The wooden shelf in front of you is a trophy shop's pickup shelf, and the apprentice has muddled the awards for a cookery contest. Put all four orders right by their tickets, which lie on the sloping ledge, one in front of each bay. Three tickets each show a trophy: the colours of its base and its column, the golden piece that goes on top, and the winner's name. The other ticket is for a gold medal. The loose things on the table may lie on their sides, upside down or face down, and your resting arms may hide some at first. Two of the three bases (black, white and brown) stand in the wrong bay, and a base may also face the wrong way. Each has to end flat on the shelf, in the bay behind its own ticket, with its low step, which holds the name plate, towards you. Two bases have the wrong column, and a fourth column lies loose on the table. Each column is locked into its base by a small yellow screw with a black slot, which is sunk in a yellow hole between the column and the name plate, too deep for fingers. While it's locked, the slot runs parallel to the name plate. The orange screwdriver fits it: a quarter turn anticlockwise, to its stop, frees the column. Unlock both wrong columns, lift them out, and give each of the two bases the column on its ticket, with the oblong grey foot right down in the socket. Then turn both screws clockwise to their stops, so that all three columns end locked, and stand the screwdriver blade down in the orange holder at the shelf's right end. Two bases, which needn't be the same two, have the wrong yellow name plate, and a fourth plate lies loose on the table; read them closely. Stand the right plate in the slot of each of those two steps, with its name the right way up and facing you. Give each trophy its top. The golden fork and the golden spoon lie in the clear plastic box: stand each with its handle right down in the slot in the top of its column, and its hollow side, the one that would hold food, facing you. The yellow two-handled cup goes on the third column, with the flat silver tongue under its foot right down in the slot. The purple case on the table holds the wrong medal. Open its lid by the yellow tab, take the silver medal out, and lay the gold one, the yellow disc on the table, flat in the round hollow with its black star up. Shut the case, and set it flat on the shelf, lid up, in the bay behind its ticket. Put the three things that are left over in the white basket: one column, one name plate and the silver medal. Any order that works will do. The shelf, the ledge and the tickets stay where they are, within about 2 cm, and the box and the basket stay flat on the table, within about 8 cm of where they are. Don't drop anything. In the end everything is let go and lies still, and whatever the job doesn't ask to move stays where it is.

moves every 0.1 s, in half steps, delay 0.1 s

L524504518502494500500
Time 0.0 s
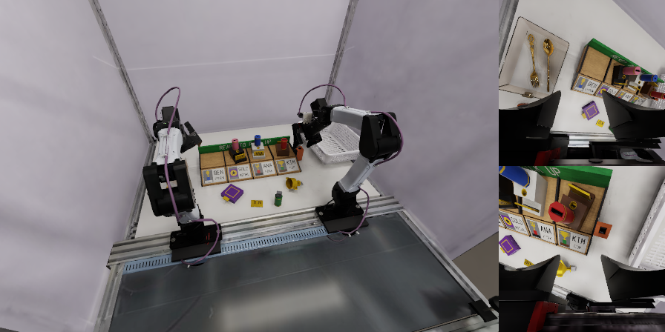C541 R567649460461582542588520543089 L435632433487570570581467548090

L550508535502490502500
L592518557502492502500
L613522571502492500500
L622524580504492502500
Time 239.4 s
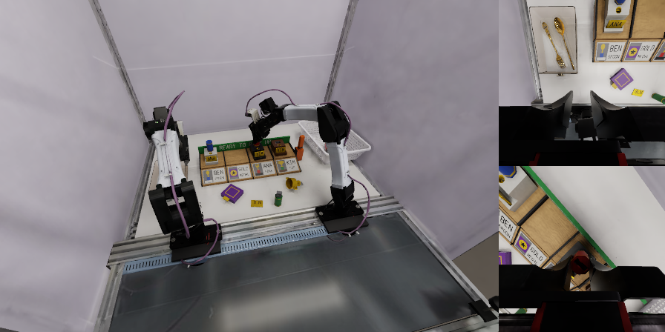C541 R510654480441573536551499586032 L434628407490581557598500518037

R501508506
R501506506
R501506506
R501506506
R498506504
R498506504
R498506504
R498506504
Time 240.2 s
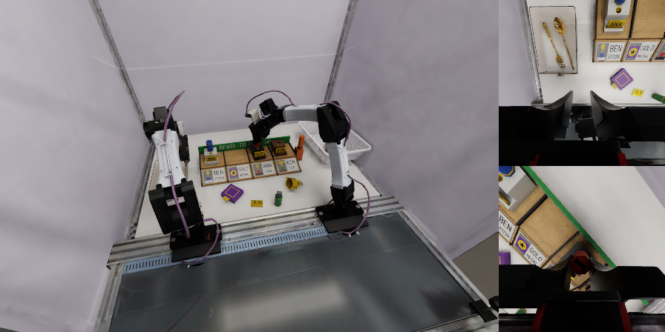C541 R510654480441572536552499586032 L434628407490581557598500518037

R498506502
R498506502
R498506502
R498504502
hold
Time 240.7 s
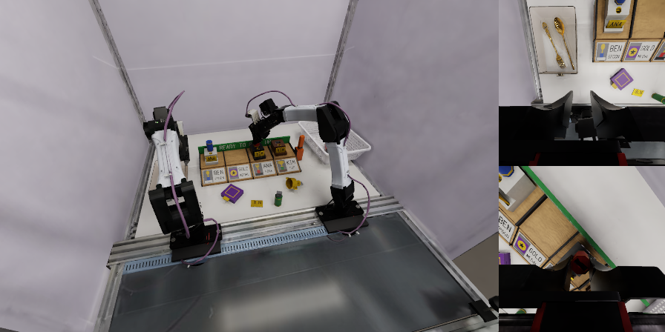C541 R510655480441572536552500585032 L434628407490581557598500518037

hold
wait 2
R498498500500500502519
R498498500500500502519
R498498502500500502518
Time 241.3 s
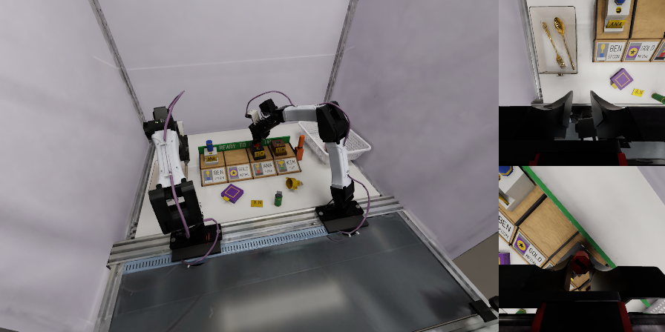C541 R509655481441572536552500585040 L434628407490581557598500518037

hold
R503504494
R501504494
R503504494
R503504494
R503504494
R518490482498498496500
R533476471496498496500
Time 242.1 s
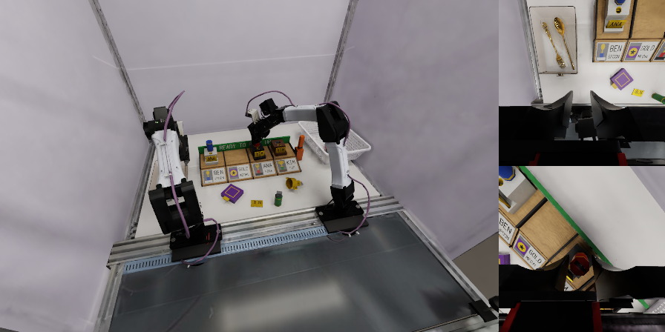C541 R509655481440571537552500586050 L434628407490581557598500518037

R548464453497490494500
R555440442504482496500
R554440414510464495500
R551458388511450493500
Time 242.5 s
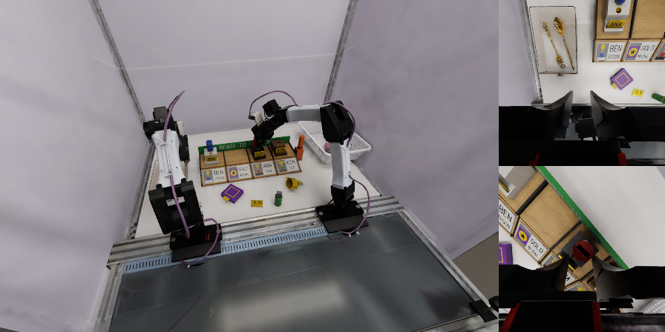C541 R516653474441574532548501588050 L434628407490581557598500518037

R557492360509436487500
R561514345506430483500
R558522336506424481500
R558520332506422481500
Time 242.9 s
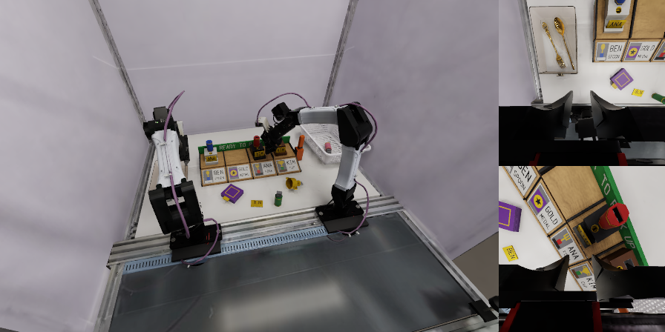C541 R525654457440578518527498596050 L434628407490581557598500518037

R558516334506422483500
R560520333506422483500
R564524335504424483500
R564526337502426484500
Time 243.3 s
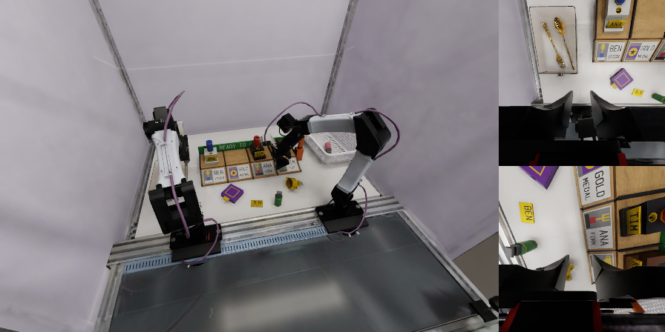C541 R534658433444583500493496600050 L434628407490581557598500518037

R548526351503428486500
R531524362503430488500
R503524385499436490500
R486524401497442492500
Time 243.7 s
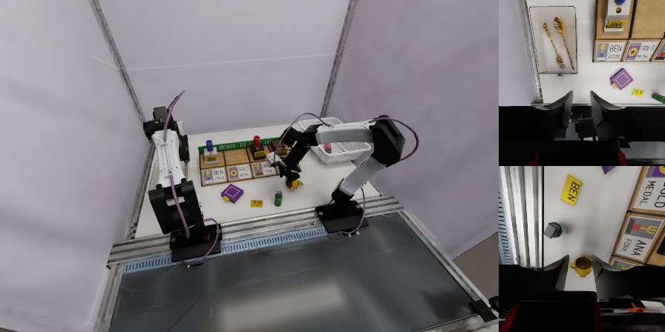C541 R539663409454587481456496590050 L434628407490581557598500518037

R483520425497452492500
R484520439495460492500
R490512463497474494500
R494500478498484498500
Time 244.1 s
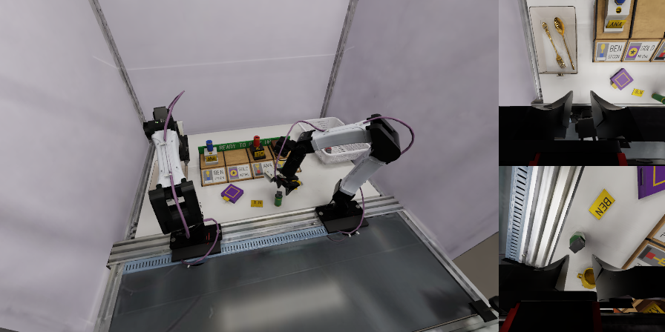C541 R537667399462588472439500579050 L434628407490581557598500518037

R495492488498490502500
R495490492498492502500
R495492492498492502500
R495492492500492502500
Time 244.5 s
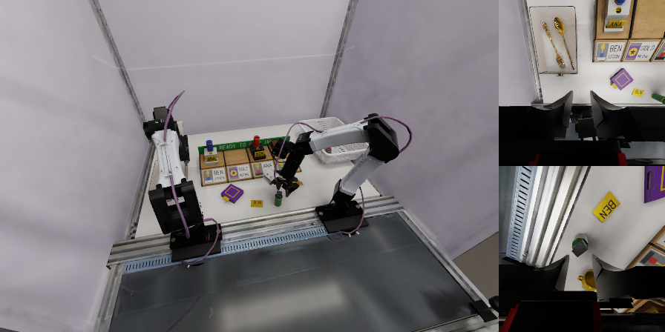C541 R536667399463588471438500579050 L434628407490581557598500518037

R495492492500494502500
R497492494
R498492498
R500494500
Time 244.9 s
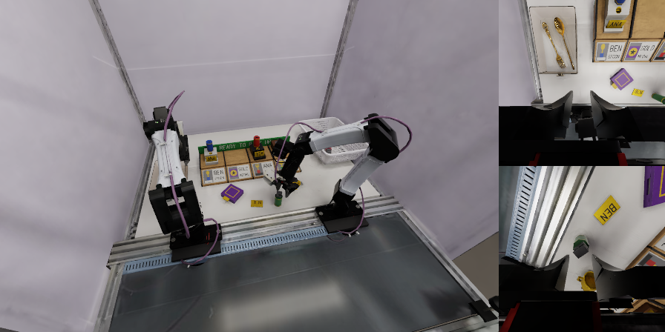C541 R536667398463588470436499577050 L434628407490581557598500518037

hold
hold
hold
hold
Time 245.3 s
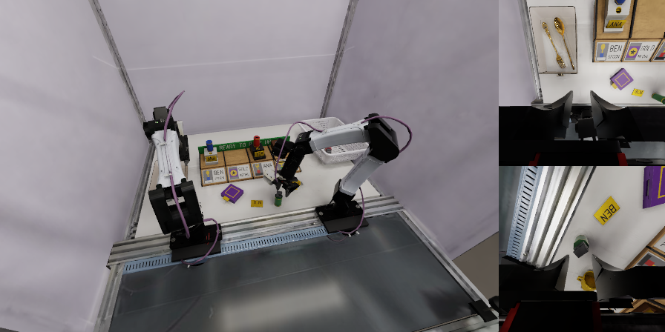C541 R536666398463588470436499577050 L434628407490581557598500518037

hold
R486514499502508504500
R472526499503516506500
R469540493503516506500
R477556488502514502500
R489560491502512496500
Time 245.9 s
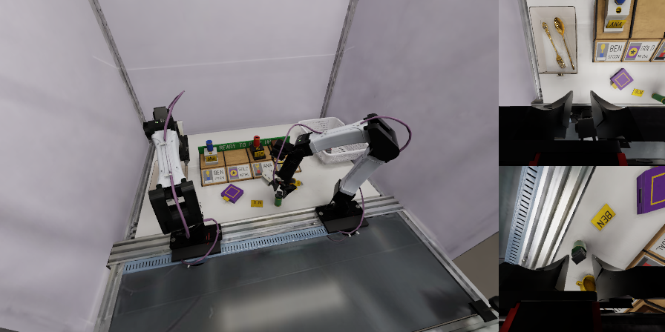C541 R532668396459586470438497578050 L434628407490581557598500518037

R493556493501508494500
R496540500504508496500
R498530504504508496500
R505524506504508498500
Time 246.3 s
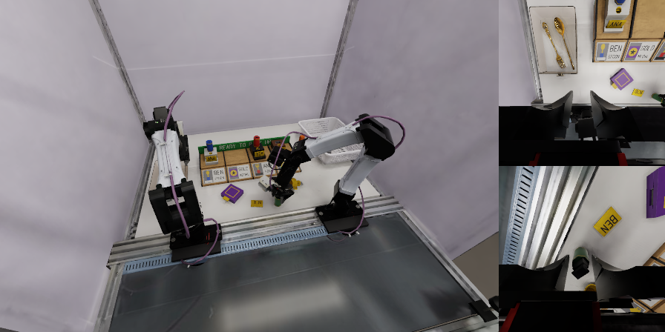C541 R531672394460587470438499579050 L434628407490581557598500518037

R507522507504506496500
R509522507504506496500
R509522505504506496500
R509520505504506496500
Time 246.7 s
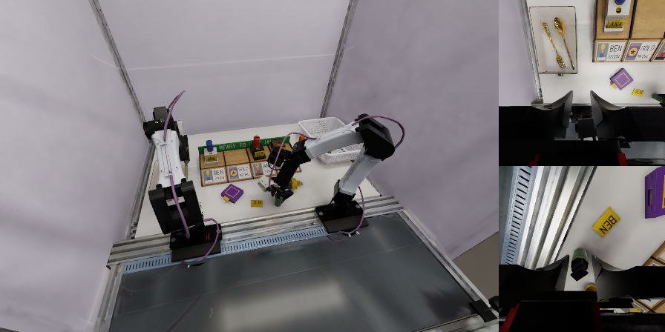C541 R530673394460587471439498579050 L434628407490581557598500518037

R506514503
R500504504
hold
hold
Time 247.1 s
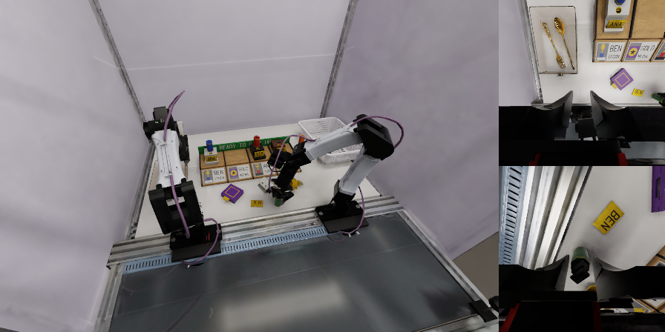C541 R531675395460588473441498581050 L434628407490581557598500518037

hold
hold
R500500498498498500460
R500500498498498500460
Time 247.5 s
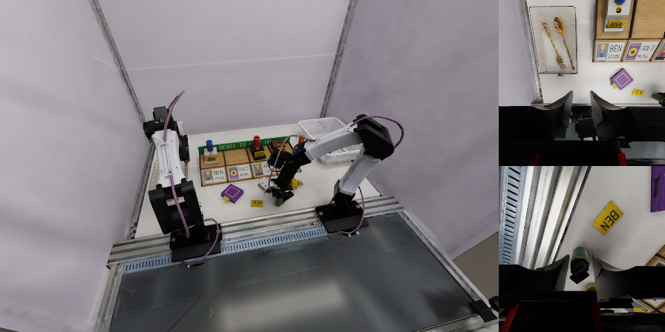C541 R531675395460588473441498581045 L434628407490581557598500518037

R500500498498498500461
R500500498500498500468
R500500498500498500468
R500500498498498500468
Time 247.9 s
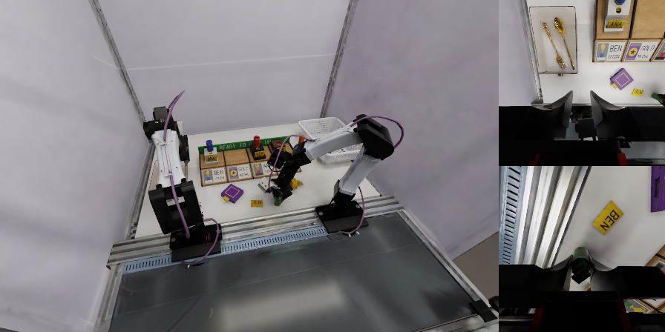C541 R531675395460588473441498581032 L434628407490581557598500518037

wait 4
R506478499500500496490 L528508503488490485512
R512458499499500494490 L557516505477480472512
R501438514514496503490 L604522514463476455510
R481424532529492513490 L639522523455476446500
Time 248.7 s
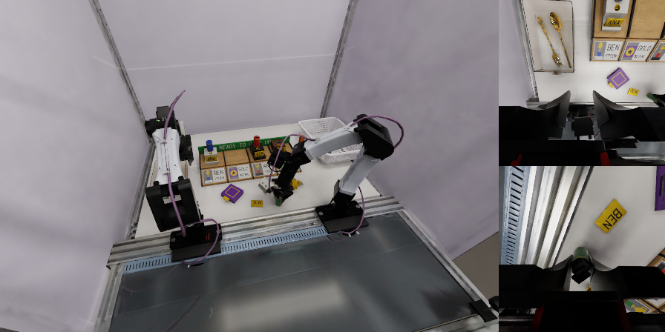C541 R533674394463589472440501580032 L440630409496586551597492521049

R467416551553482529490 L657524525448474439500
R458414566572476537490 L665522524442472437500
R453414575587472544490 L671516523439470436500
R446410584595470551490 L679514525437472432500
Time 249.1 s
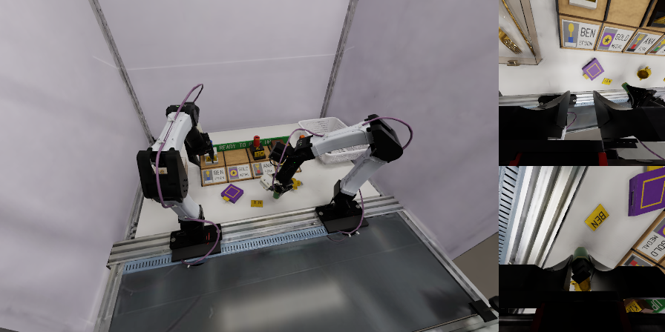C541 R528664400454588488433474570032 L463635416517595526591475533050

R448414583598470553490 L681510525437474432500
R450414583600472553490 L681508525437474430500
R451414579593474551490 L669502526439476436500
R453412575589478550490 L661500526444478439500
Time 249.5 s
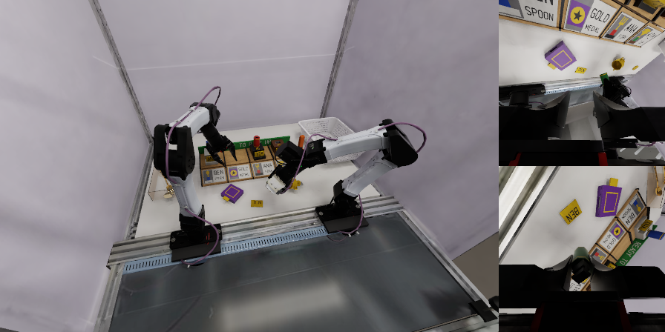C541 R524658408437577511432439540032 L487641421542591500578464551050

R460418566577482545490 L639496523453482446500
R466422560566488540490 L620492518459486454500
R473428551552494535490 L592488511468488463500
R478434546541498532490 L569484507475492470500
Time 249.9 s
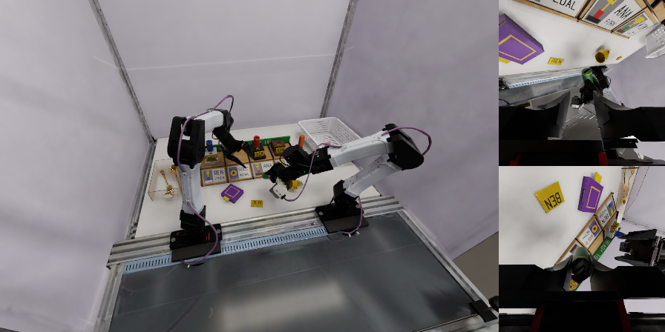C541 R521655413427565521436424515032 L503645425558581487567462563050

R484442538531500527490 L553484503480494478500
R491450531522504522490 L542484500484496481500
R492452525518506520490 L532484497487498485500
R494456519514506519490 L523484494489500489500
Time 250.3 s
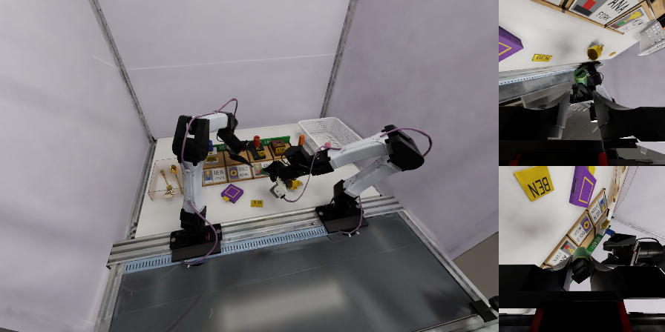C541 R519652416423559525440420504032 L509645426564575484562461568050

R496460518512506517490 L517484492491500491500
R498462518510508515490 L515486490493502493500
R498462518508508515490 L515486488493502493500
R498466516507508513490 L515486488493502493500
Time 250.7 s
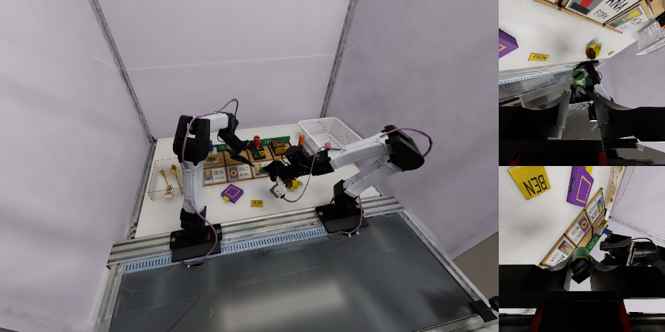C541 R519650416421556526443418501032 L510645427566574484561461569050

R499476514505506510490 L513488491493502495500
R501490508503504506490 L507490493494500497500
R502498504 L502496498
L498500496
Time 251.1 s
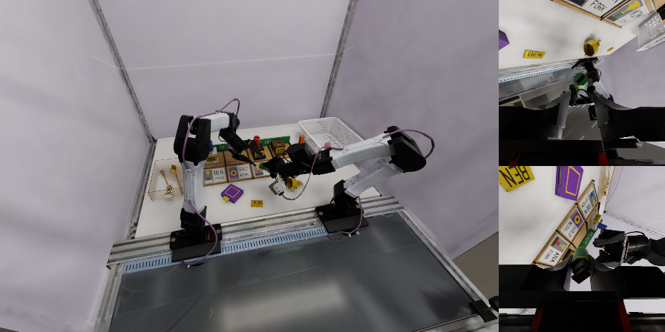C541 R518647418419551530447415501032 L512643426568571483560459569050

L498500496
hold
hold
hold
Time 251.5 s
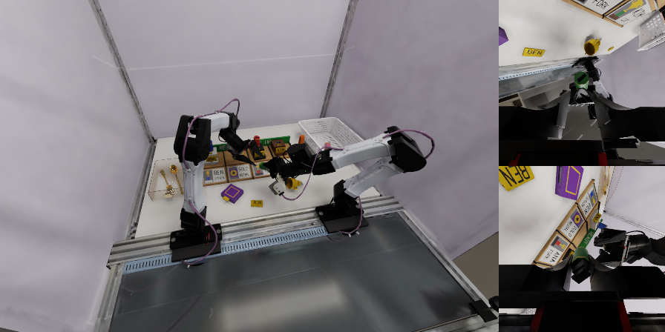C541 R518647418419551530447415501032 L512643426568571481560461570050

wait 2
L512512501
L528524501
L536534498
L540542494
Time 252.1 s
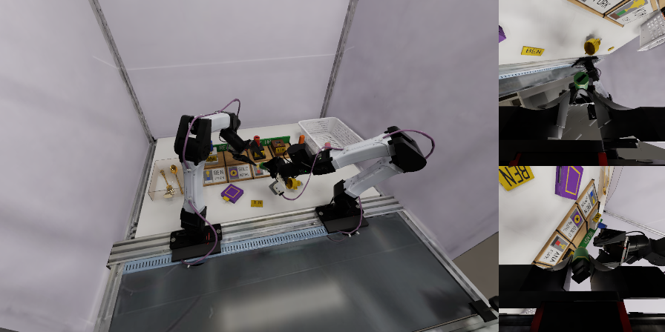C541 R518647418419551530447415501032 L514643425568571481560462570050

L533546489
L525548486498498502500
L515538490
L508526497
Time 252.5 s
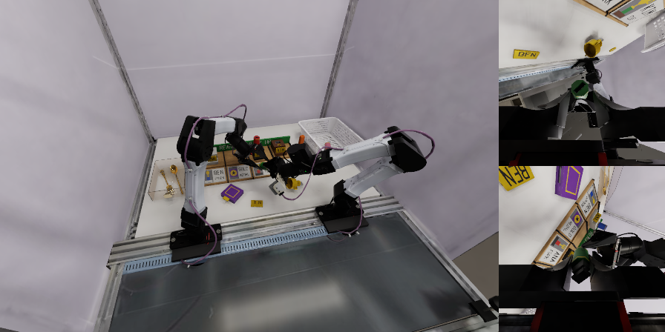C541 R518647418419551530447415501032 L519648423568571479561462570050

L502518502
L500518500
L498518498
L498518498
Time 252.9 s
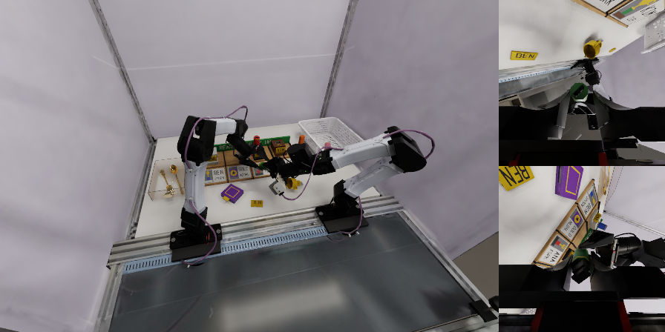C541 R519647418419551530447415501032 L520648423568571480560462570050

L498516496
L498512498
L500508498
L500504500
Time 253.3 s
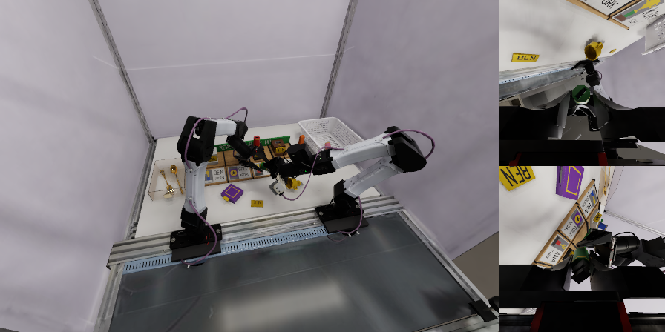C541 R519647418419551530447416501032 L520650423568571480560462570050

hold
hold
hold
hold
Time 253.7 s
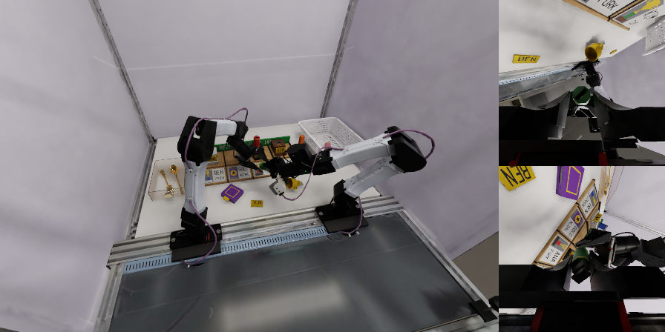C541 R519647418420551530446416501032 L520651423567571480561462570050

L498500500498500500460
L500500500498500500460
L500498500500500500460
L500498500500500500469
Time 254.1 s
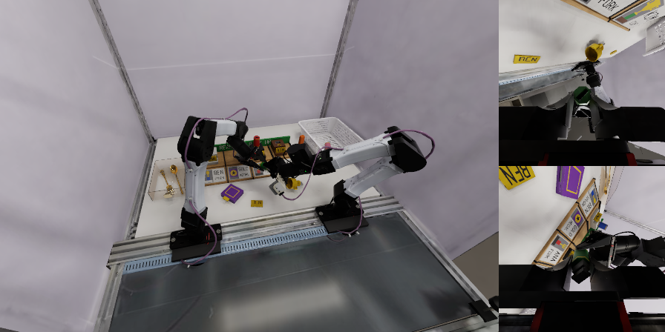C541 R519647418420551530446416501032 L520651423567572480561462570032

L500498500500500500469
L500498500500500500469
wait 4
R498500500500500500518
R498500500500500500518
R498500500500500500518
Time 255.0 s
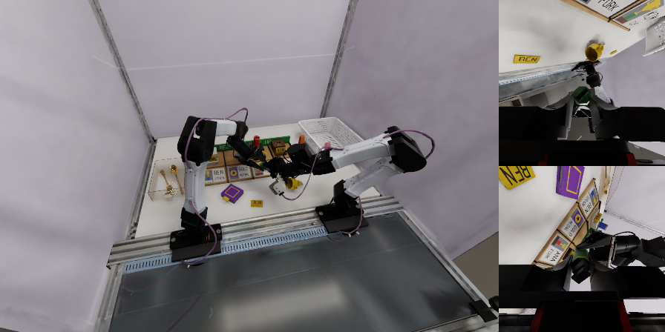C541 R519647418420551530446416501040 L520651423567572480561462570032

hold
hold
hold
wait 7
R517496492500500496500
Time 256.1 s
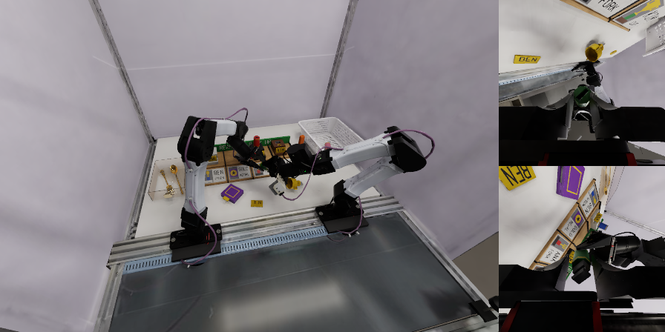C541 R519648418420552530446416501050 L520651423567572480561462570032

R535492487499500494500
R550484481497502494500 L504498524521506506490
R560480480497502494500 L509500547542512514490
R573492487489516491500 L518492579566518520490
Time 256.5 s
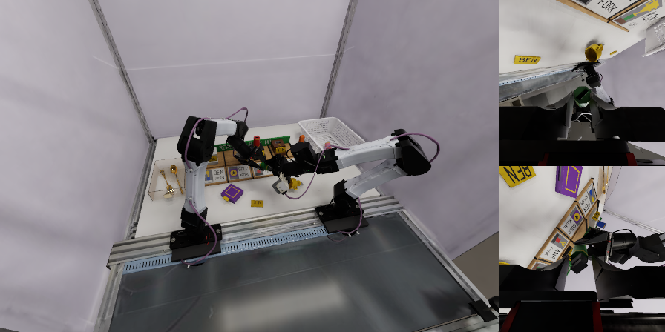C541 R522644417419550530448415500050 L520651424566573482561461569032

R586506496479530488500 L526490598585524524490
R601510506463554492500 L531486615597528527490
R614510515453574495500 L535482629607528528490
R625508522446588501500 L536476639611528529490
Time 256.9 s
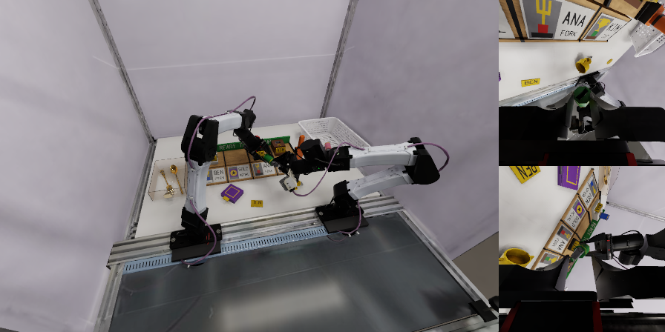C541 R532640416422552535449415514050 L525647436558581503572447544032

R633510525444598503500 L536470645615528529490
R639512525442602508500 L539462651619528529490
R641510522445604511500 L541454653621528526490
R639508521447604515500 L545446654623526526490
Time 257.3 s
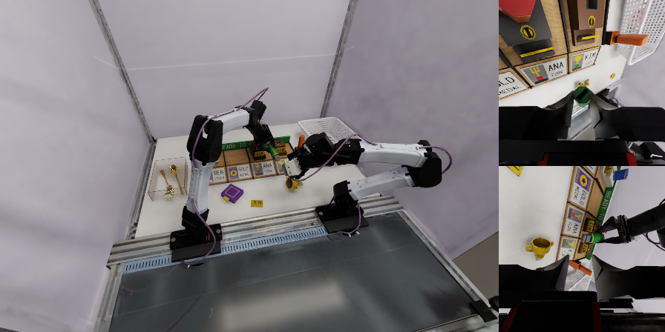C541 R548637420438560551472423556050 L531644454550578538584446500032

R638506519450604519500 L547434656627526524490
R632504517452602521500 L549426654627526524490
R630502513454600525500 L549418650629526522490
R624502510456598526500 L544426638619522521490
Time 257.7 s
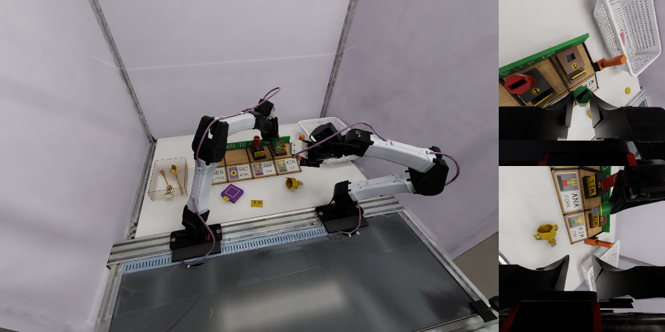C541 R563634424456565562509434575050 L538641469551561561586461467032

R615502503457594530500 L538436625610518519490
R608502499459590534500 L526460600588512516490
R602502498462588538500 L518476579569508511490
R596504497464588540500 L507492554549502505490
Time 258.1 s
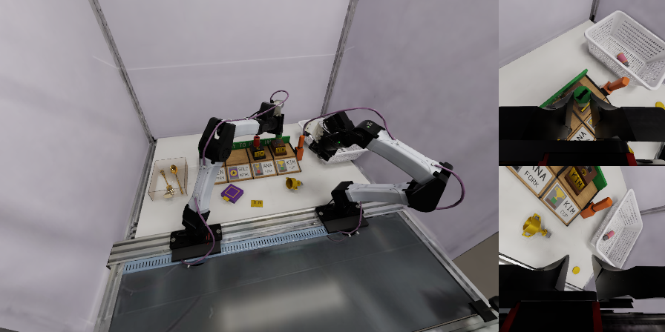C541 R582631429479569569558452566050 L543639485555537575583488445032

R590504497468586541500 L502502536534500501490
R584502498472586543500 L496502522524498500490
R582500498476586545500 L496498517518496498490
R576498499480582542500 L495488515516496496490
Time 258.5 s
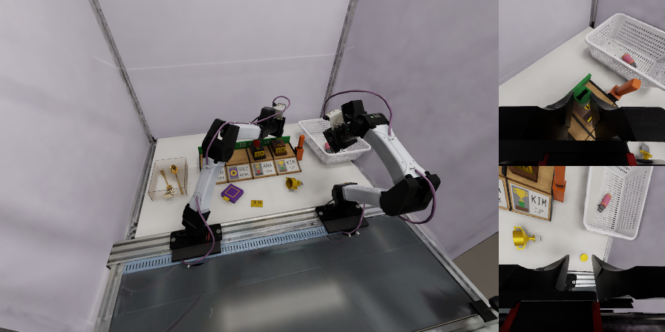C541 R602629432502575566593475526050 L545642488556531577581497442032

R570498497484576540500 L495484515516496496490
R554500497487562535500 L495486515514496497490
R542500494491552529500 L495488513514496497490
R523502492492538523500 L495488511512496497490
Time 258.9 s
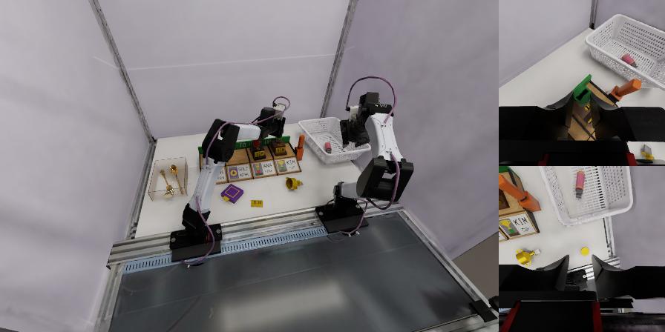C541 R614628434514579560599488492050 L545642488556529577581497442032

R511502489494528519500 L495488513512496497490
R505504487494520517500 L495488511512496497490
R505504487495518515500 L499484510512496497490
R505502487495518513500 L501486508508498497490
